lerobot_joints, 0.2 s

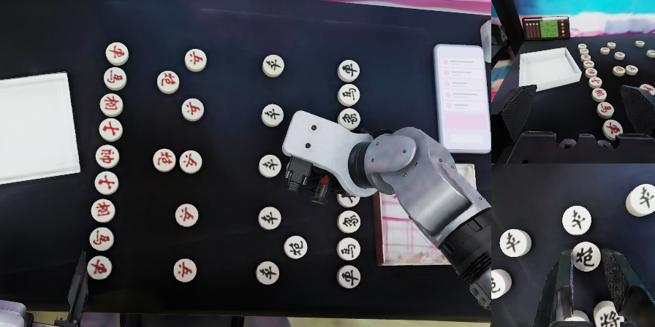R joints -53 -59 61 6 35 29 42, 281 -127 14, 12 47 -87, 95 -30 -3, 25. L joints 53 18 -9 -42 -7 -7 -1, 164 147 92, 95 -12 -29, -13 -99 -1, 82. Camera 142 9 701, 20 -10 -97, 4 -99 11
{"right_j1.pos": -52.5, "right_j2.pos": -59.1, "right_j3.pos": 61.4, "right_j4.pos": 6.4, "right_j5.pos": 35.0, "right_j6.pos": 28.8, "right_j7.pos": 41.8, "right_grip.pos": 31, "left_j1.pos": 53.0, "left_j2.pos": 18.4, "left_j3.pos": -8.7, "left_j4.pos": -41.7, "left_j5.pos": -7.2, "left_j6.pos": -6.7, "left_j7.pos": -1.3, "left_grip.pos": 100}

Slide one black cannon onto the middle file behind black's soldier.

{"right_j1.pos": -52.5, "right_j2.pos": -59.1, "right_j3.pos": 61.4, "right_j4.pos": 6.4, "right_j5.pos": 34.9, "right_j6.pos": 28.7, "right_j7.pos": 41.8, "right_grip.pos": 23, "left_j1.pos": 53.0, "left_j2.pos": 18.4, "left_j3.pos": -8.7, "left_j4.pos": -41.7, "left_j5.pos": -7.2, "left_j6.pos": -6.7, "left_j7.pos": -1.3, "left_grip.pos": 100}
